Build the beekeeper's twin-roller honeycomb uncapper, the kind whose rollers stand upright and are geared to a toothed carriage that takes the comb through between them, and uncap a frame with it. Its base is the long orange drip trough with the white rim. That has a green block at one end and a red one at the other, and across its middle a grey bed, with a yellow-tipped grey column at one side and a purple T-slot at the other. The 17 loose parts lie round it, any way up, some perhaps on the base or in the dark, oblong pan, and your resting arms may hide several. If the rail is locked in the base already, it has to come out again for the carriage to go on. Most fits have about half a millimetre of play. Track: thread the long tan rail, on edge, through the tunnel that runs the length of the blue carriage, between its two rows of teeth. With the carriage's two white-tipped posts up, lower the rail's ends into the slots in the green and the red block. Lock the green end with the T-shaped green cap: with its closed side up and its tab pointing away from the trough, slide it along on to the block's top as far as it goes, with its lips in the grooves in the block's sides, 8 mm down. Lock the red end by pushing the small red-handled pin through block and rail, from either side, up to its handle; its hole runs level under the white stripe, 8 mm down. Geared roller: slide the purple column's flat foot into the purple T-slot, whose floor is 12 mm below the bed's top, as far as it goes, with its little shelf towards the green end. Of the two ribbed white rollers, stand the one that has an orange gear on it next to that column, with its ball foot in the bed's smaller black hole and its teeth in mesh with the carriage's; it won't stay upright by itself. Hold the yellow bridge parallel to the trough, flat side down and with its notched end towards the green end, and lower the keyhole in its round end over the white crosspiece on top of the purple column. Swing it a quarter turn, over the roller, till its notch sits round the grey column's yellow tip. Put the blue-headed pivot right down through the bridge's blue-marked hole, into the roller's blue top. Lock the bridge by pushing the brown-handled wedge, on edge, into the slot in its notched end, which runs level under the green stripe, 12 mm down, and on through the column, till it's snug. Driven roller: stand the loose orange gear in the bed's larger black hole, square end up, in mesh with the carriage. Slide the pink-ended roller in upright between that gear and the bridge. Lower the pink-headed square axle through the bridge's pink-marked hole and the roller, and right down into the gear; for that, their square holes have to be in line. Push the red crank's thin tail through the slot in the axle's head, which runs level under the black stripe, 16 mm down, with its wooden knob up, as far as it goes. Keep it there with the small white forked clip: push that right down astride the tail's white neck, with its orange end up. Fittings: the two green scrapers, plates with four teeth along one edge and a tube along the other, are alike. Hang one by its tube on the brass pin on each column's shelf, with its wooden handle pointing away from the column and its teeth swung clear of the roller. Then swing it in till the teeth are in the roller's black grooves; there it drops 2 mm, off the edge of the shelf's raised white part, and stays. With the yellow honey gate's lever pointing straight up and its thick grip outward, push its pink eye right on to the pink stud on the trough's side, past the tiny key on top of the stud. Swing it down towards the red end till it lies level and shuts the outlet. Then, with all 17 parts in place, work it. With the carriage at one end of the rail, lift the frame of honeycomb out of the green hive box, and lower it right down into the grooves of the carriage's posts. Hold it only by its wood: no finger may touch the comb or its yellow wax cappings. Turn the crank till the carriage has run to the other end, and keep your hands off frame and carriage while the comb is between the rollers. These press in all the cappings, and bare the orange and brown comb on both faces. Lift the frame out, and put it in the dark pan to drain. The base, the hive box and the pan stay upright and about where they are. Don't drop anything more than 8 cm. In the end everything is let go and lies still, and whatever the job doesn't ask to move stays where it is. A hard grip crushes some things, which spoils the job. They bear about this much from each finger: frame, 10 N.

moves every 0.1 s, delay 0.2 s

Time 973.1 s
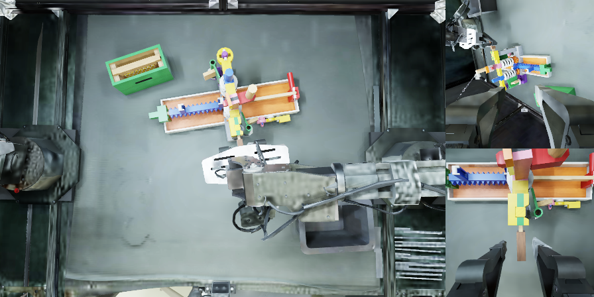C586 R505638263496596526599500515034 L419593257573568501568427494034

L508507498499499504500
L509507497499500504500
L508507496499501504500
L508507497499501504500
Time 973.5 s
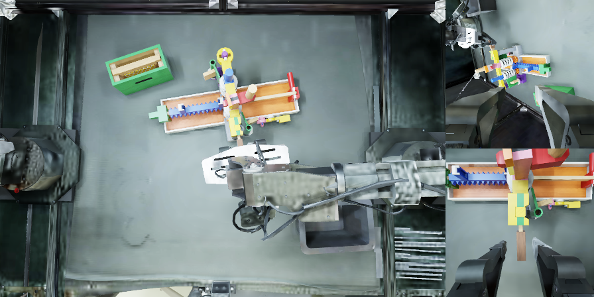C586 R505638263496596526599500514034 L419593257573568502568427495034

R500500499500500500466 L508507497500501504500
R500500500500500500466 L508507498499499504500
R500500500500500500480 L508507497499500504500
R500500499500499501491 L508508496499501505500
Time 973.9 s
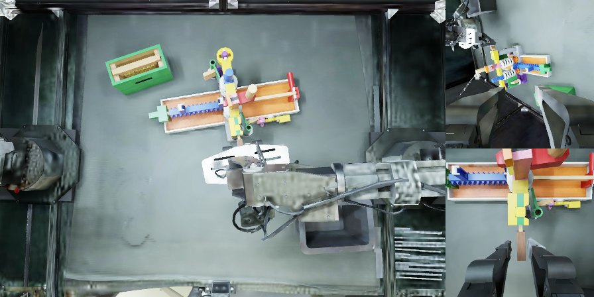C586 R505638263497596526599500514011 L419593257573568502568427495034

R500500499500499500490 L508508496499501505500
R500499499500499500490 L508507497499500504500
L508507498499500504500
L508508497500500505500
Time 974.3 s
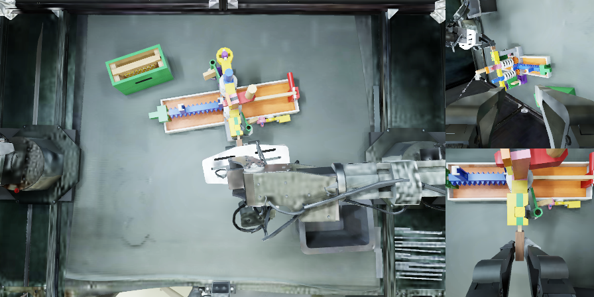C586 R505638263496596526599500514011 L419593257573568501568427494034

L508507498500500505500
L508507496500501504500
L508508497499501504500
L508507496499501504500
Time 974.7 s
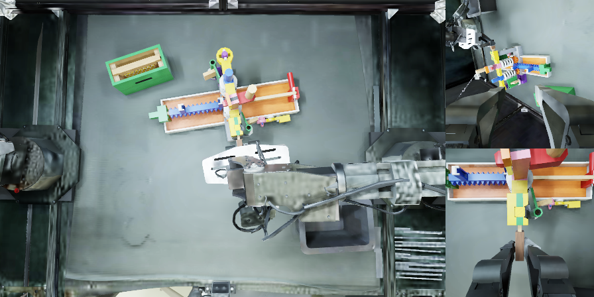C586 R505638263496596526599500514011 L419593257573568502568427494034

L508507498499500504500
L508508497499500505500
L508508497499500504500
L508507497499500504500
